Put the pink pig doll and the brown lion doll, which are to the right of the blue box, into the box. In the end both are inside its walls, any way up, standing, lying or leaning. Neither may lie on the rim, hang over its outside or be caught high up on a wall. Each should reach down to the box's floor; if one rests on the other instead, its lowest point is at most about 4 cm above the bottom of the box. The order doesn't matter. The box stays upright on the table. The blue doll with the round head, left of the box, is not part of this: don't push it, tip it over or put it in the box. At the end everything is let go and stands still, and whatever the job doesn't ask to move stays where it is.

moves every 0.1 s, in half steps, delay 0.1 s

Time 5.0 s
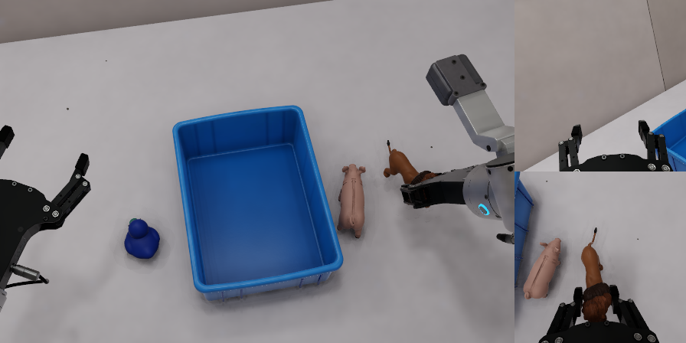C558 R549668352479584550592500538033e612619264 L445632343530490595594523473073e424642200

R501398508504488501490e524440521
R497436506504494502490e518454514
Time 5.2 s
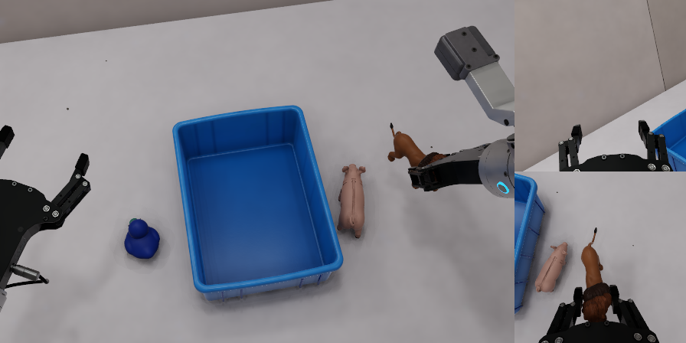C558 R549658352477584549591500542033e614615265 L445632343530490595594523473073e424642200

R501474506
R496498498
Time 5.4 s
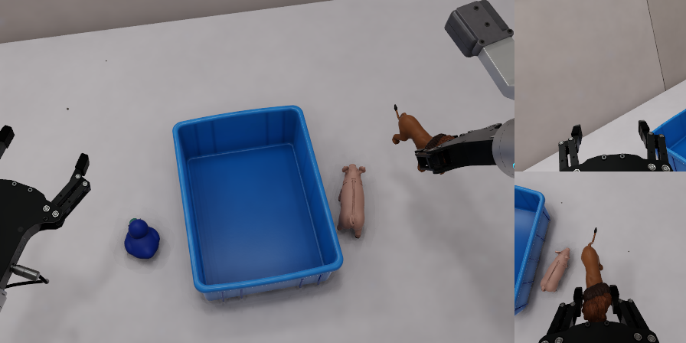C558 R550652353476583550590500543033e615611266 L445632343530490595594523473073e424642200

R496496499
R496496499
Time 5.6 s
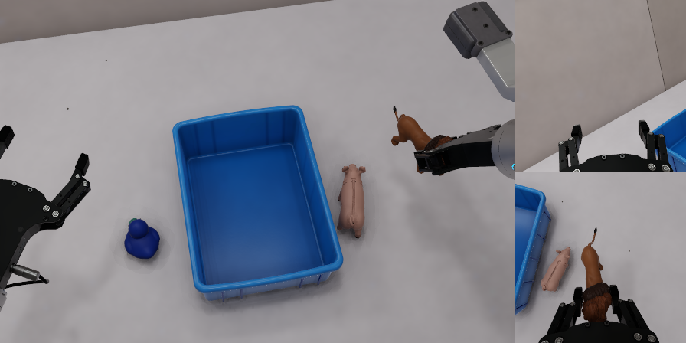C558 R549652353476583550590500543033e615611266 L445632343530490595594523473073e424642200

R498496500
R498498502
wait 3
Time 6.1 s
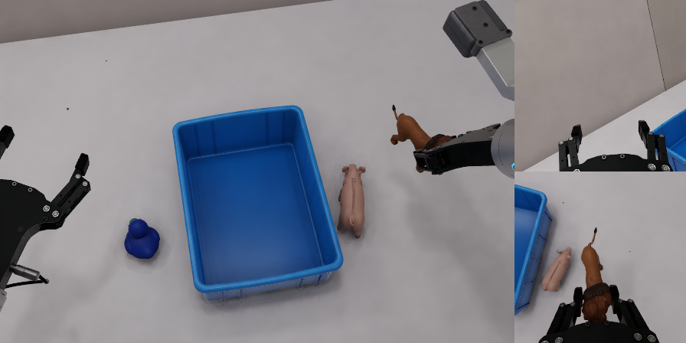C558 R549652353476583550590500543033e615611267 L445632343530490595594523473073e424642200

hold
R470500500500494500490
R439500502500488500490
R436500500500488500490
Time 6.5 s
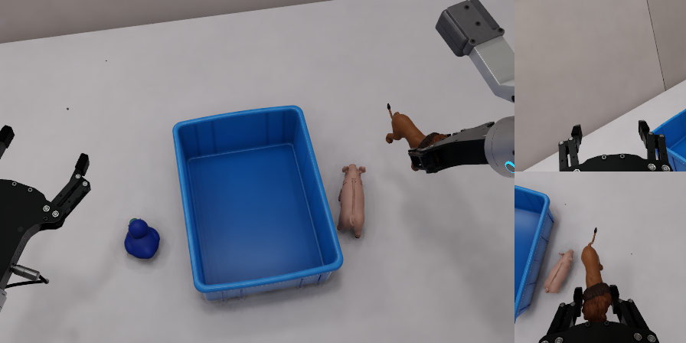C558 R546652353475583550589500545033e613611268 L445632343530490595594523473073e424642200

R439500500500490500490e476472529
R433500502498490500490e472464533
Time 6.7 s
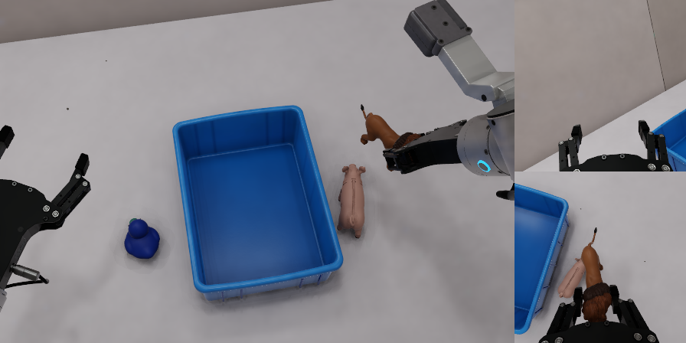C558 R539652353472583549587500549033e610610270 L445632343530490595594523473073e424642200

R429498503500488498490
R451498502500492500490
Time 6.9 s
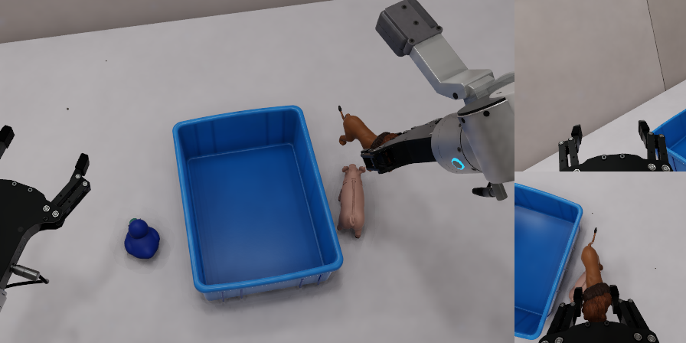C558 R532652354471583548585499552033e607607273 L445632343530490595594523473073e424642200

R454502500500492502490
R441502503500490500490e467472524
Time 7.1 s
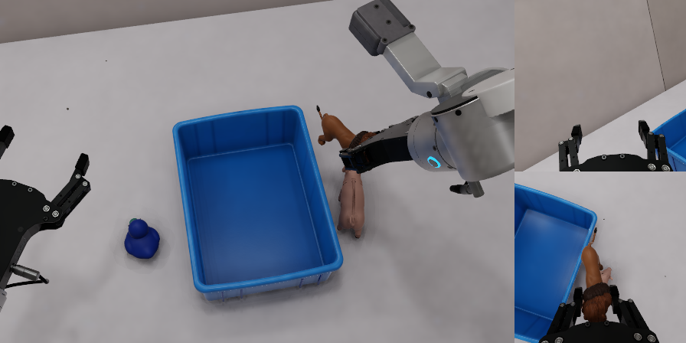C558 R527652354470583547584499554033e603607275 L445632343530490595594523473073e424642200

R423500500498488500490e454464528
R455496504500492498490
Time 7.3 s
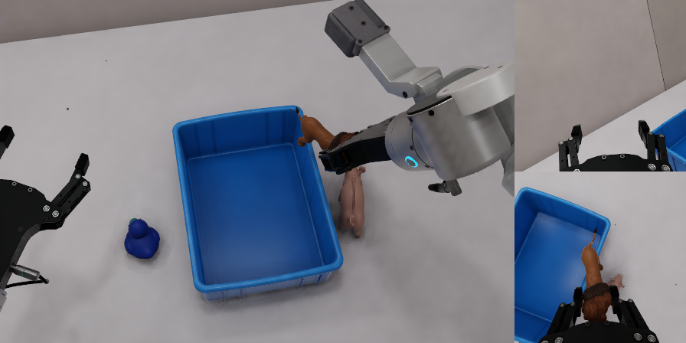C558 R520652354468583546582500558033e600605277 L445632343530490595594523473073e424642200

R453502502500494500490
R441510503500492500490
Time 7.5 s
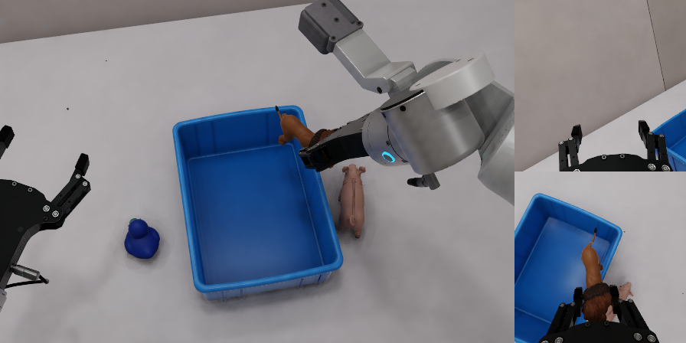C558 R516652355467583545580499560033e596603279 L445632343530490595594523473073e424642200

R424510498498488502490e447476519
R456506500498492502490e470472514
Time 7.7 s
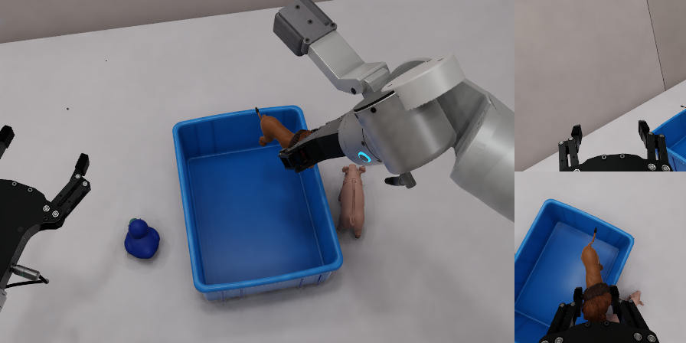C558 R508653355465583544578500562033e591602281 L445632343530490595594523473073e424642200

R467522504500492498490
R459544503500490500490
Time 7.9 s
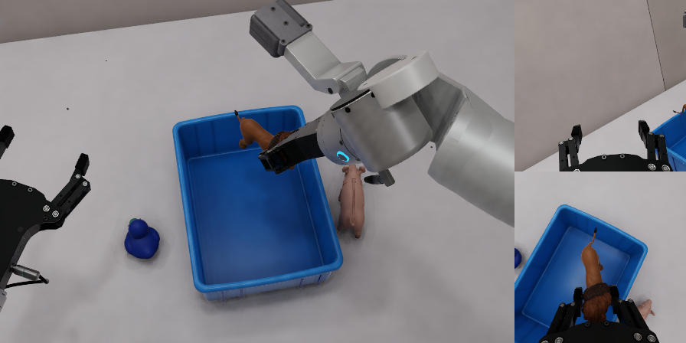C558 R504654355464583543576500565033e587599282 L445632343530490595594523473073e424642200

R448554495498488500490
R470566498498490498490
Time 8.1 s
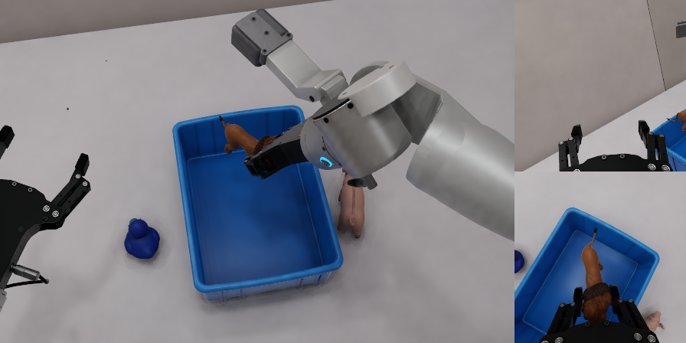C558 R499658355462583542574500568033e584600283 L445632343530490595594523473073e424642200

R482574496498490500490
R497550496
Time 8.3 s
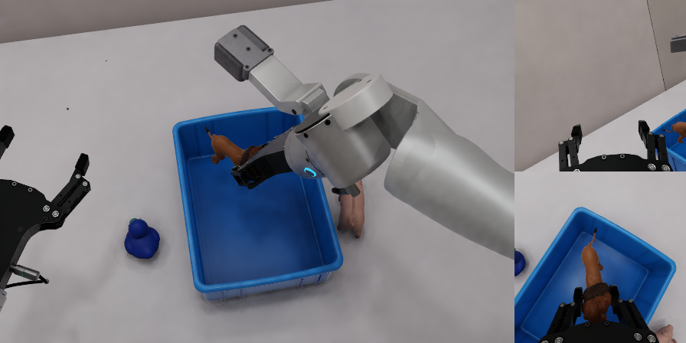C558 R496665356460582540571500571033e580601282 L445632343530490595594523473073e424642200

R501534496
R498534498
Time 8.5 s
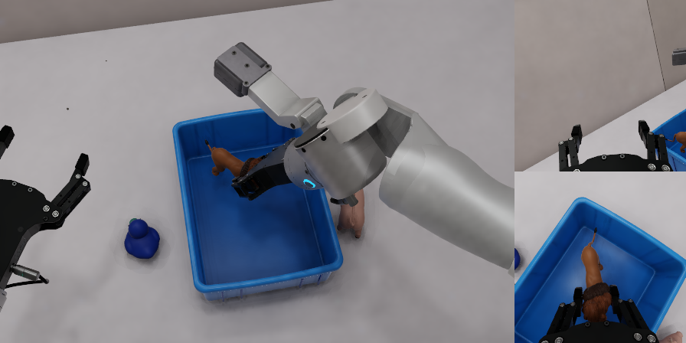C558 R496669356460583539570500571033e579602282 L445632343530490595594523473073e424642200

R501536494
R501528494
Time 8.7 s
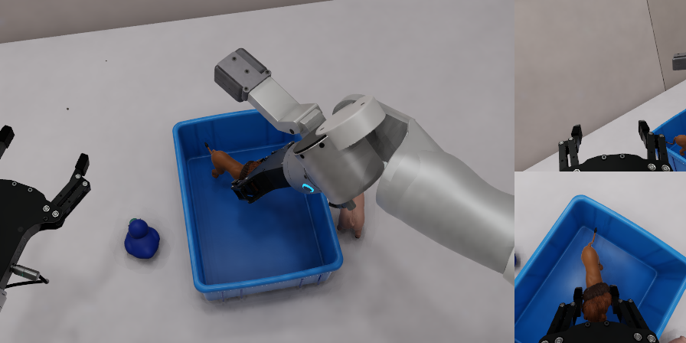C558 R496672356460583540570500571033e578603282 L445632343530490595594523473073e424642200

R501516496500500500523
R499510496500500500523
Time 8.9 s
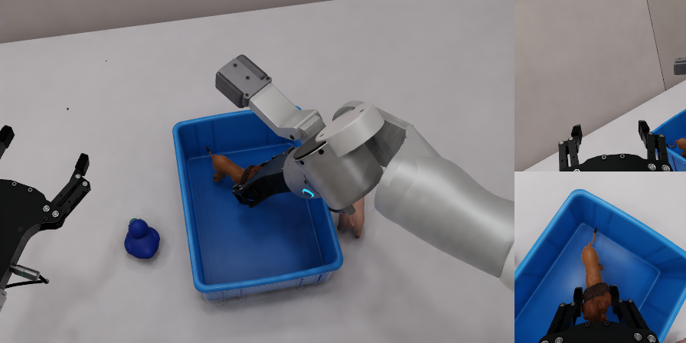C558 R496674356460583540570500571034e578604282 L445632343530490595594523473073e424642200

R500504498498498500519
R500504498
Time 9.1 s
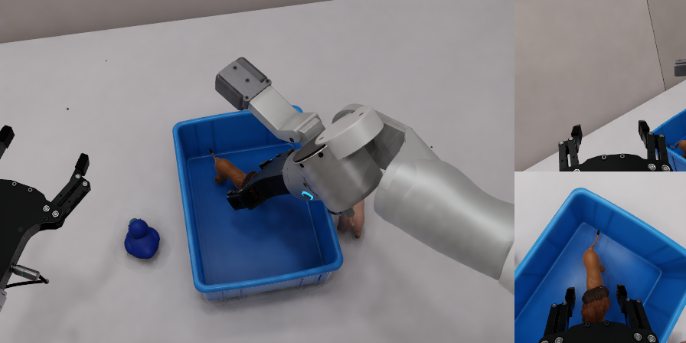C558 R496674355460583539570500571053e578604282 L445632343530490595594523473073e424642200

R500484498
R499466496
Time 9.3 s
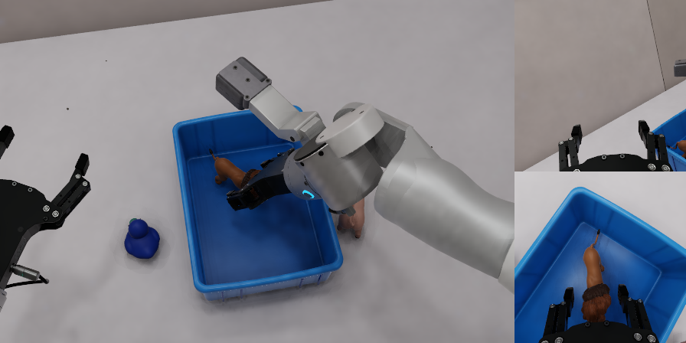C558 R496674355460583539570500572055e578604282 L445632343530490595594523473073e424642200

R508436501502502500491
R516418502502502500491
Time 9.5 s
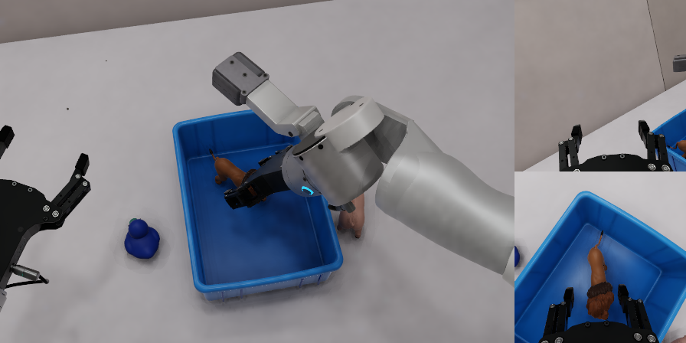C558 R496670354460583538569500572053e579602282 L445632343530490595594523473073e424642200

R533420498502500500494
R549428492
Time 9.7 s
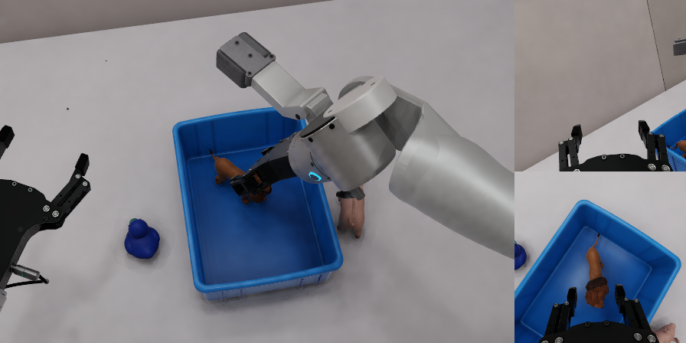C558 R498662354460583539570500572047e583600283 L445632343530490595594523473073e424642200

R537462497
R512486502
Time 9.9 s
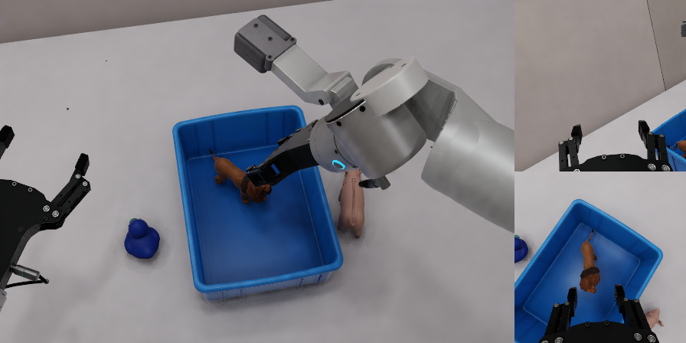C558 R502656353460583539570500572046e588598282 L445632343530490595594523473073e424642200

hold
Re502490502
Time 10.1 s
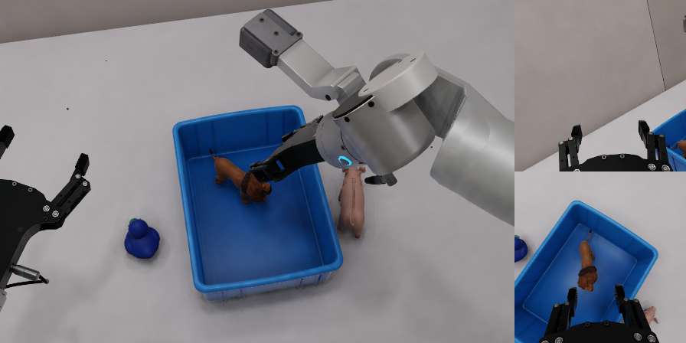C558 R503655353460583539570500572046e589597282 L445632343530490595594523473073e424642200

Re502490502
R504500502
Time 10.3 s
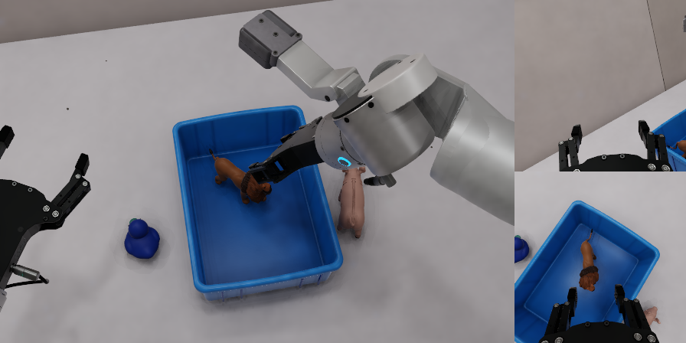C558 R503655353460583539570500572046e589597283 L445632343530490595594523473073e424642200

hold
hold
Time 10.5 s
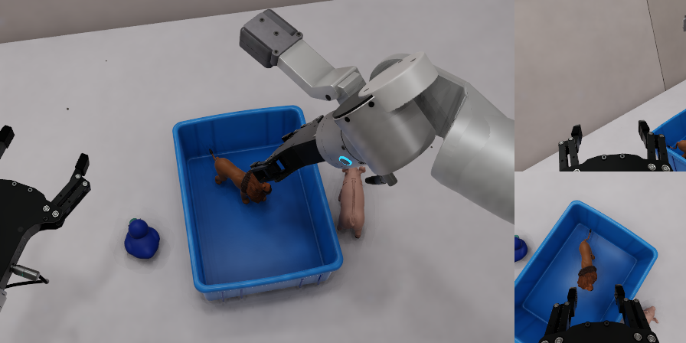C558 R503655353460583539570500572046e589597282 L445632343530490595594523473073e424642200

hold
R527504493493512507500
R554508487486522512500
R570514485484526512500
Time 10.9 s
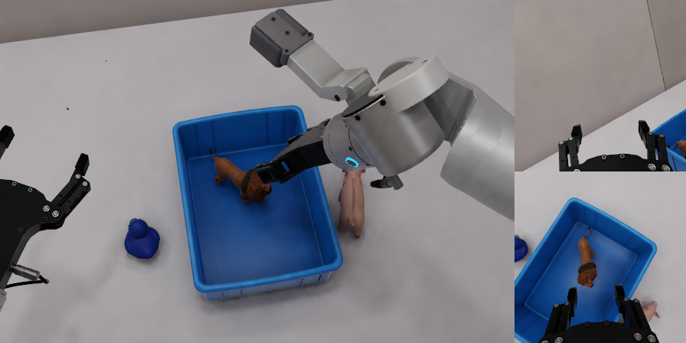C558 R507655352460583539574504568046e592598282 L445632343530490595594523473073e424642200

R565514482486526514500
R559512483486526514500
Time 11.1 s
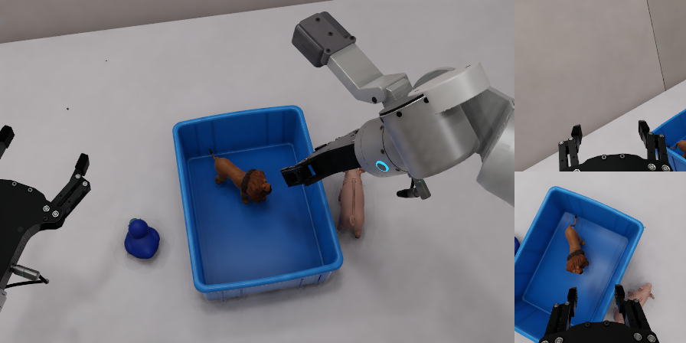C558 R514657351459583538579512560046e598600279 L445632343530490595594523473073e424642200

R554512485484526514500
R546508488484526514500
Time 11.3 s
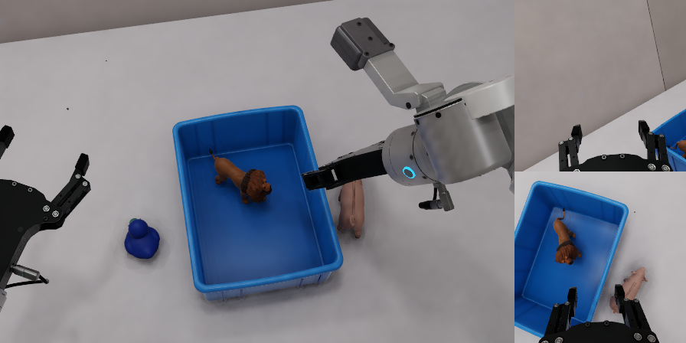C558 R520658349459583537584519551046e604602277 L445632343530490595594523473073e424642200

R544508489484528512500
R537508491486526512500
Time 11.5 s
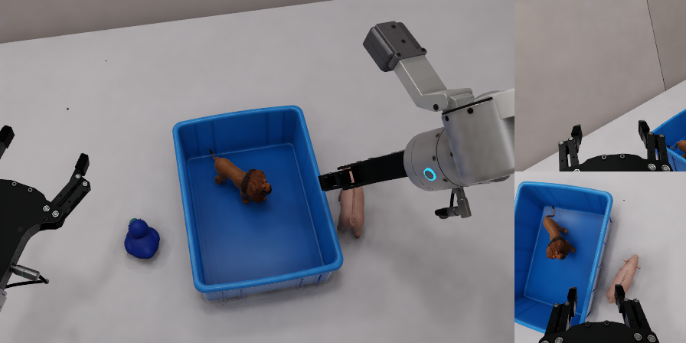C558 R524659348458583536588526541046e607603275 L445632343530490595594523473073e424642200

R534508490486526514500
R521506495491516507500
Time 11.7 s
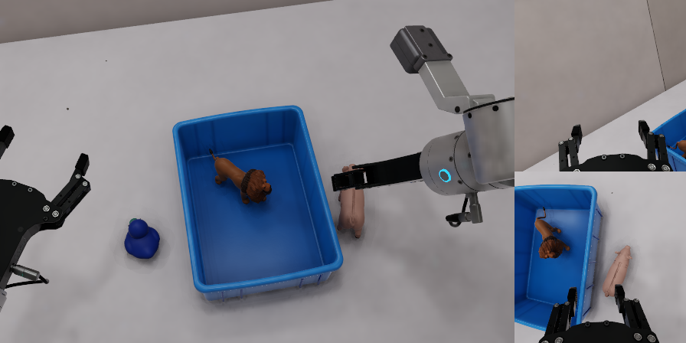C558 R528659347457583536589533531046e610604273 L445632343530490595594523473073e424642200

R517504494491514507500
R517502492489520511500
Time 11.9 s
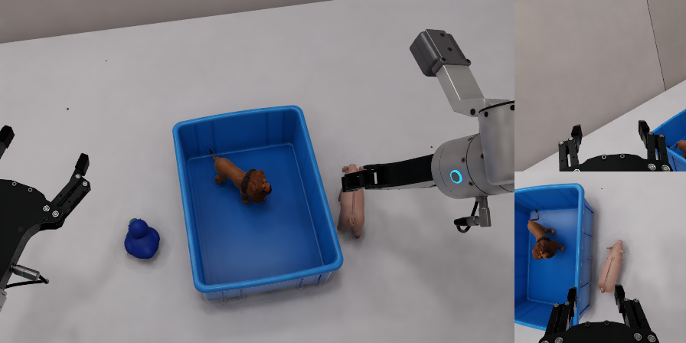C558 R530660346457583536590536524046e612604272 L445632343530490595594523473073e424642200

R519504496491516507500
R513504496493514507500
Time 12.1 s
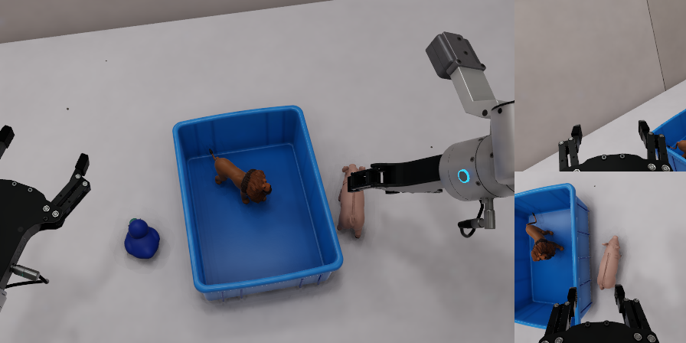C558 R532660346457583536590540517046e613605271 L445632343530490595594523473073e424642200

R512504498491516509500
R517504496489516509500
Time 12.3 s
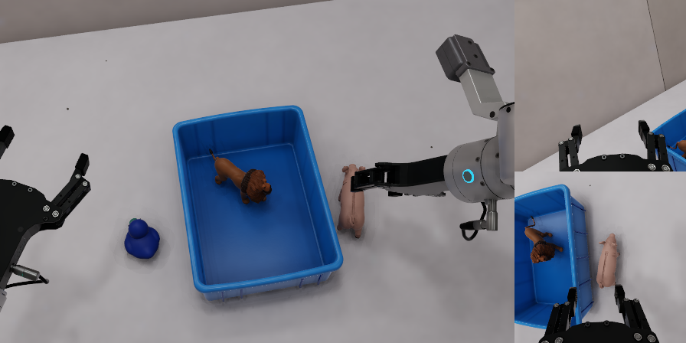C558 R533660346456583536590543511046e614605270 L445632343530490595594523473073e424642200

R516504498489520509500e504526486
R518504498489522511500e502532482
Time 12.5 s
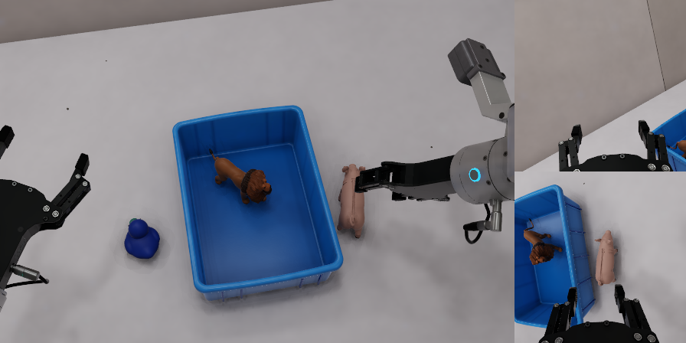C558 R535660345456583535589546503046e615606269 L445632343530490595594523473073e424642200

R505504493491516511500
R502504496496508503500
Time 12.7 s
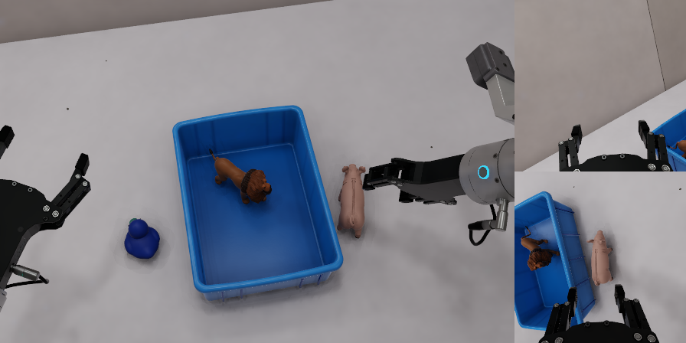C558 R536661345455582535587549495046e615609268 L445632343530490595594523473073e424642200

hold
hold
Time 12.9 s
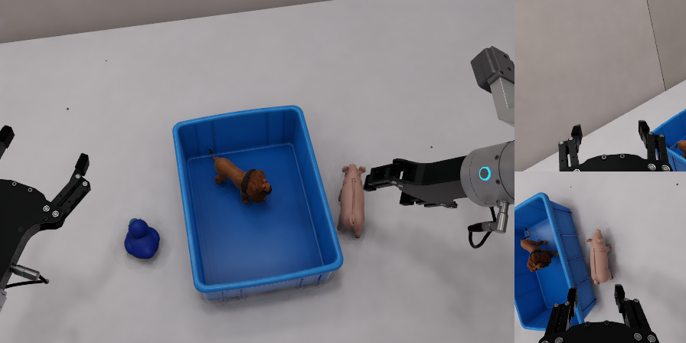C558 R536661345456582535586550493046e615610267 L445632343530490595594523473073e424642200

hold
R489522511
R479546522
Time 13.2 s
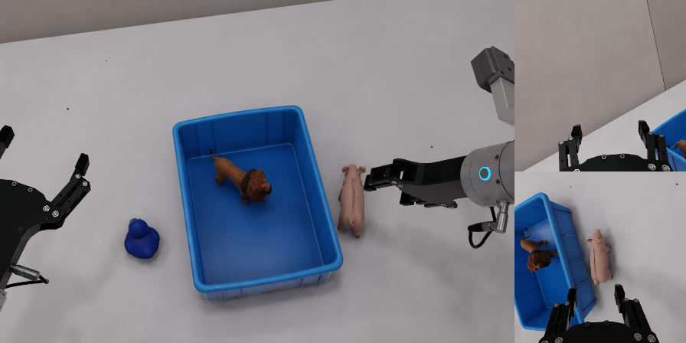C558 R536661346456582536587549492046e615610267 L445632343530490595594523473073e424642200

R467560522
R467562522e449538508
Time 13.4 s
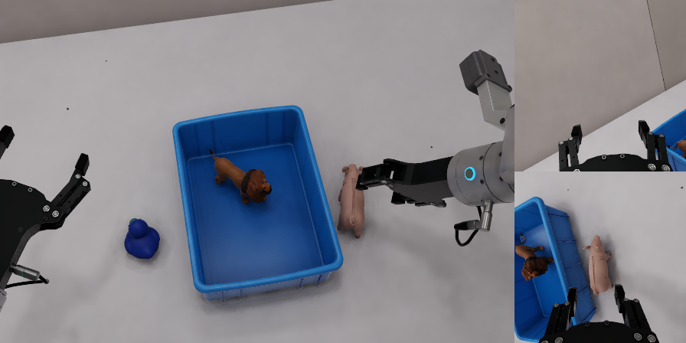C558 R534666348456582536587549492046e611612269 L445632343530490595594523473073e424642200

R478538511e464534501
R479528507
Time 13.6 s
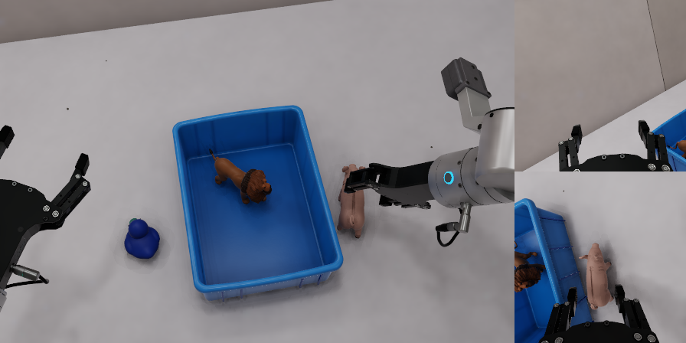C558 R532672350457583536587549493046e607615269 L445632343530490595594523473073e424642200

R482528514
R479528509
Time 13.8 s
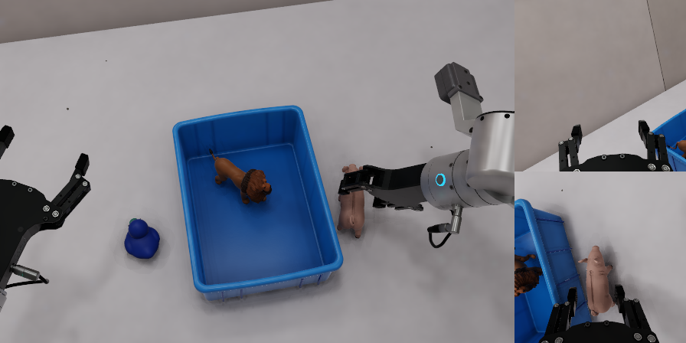C558 R530675351456583536587549492046e604617270 L445632343530490595594523473073e424642200

R483522508
R489510505500498502460
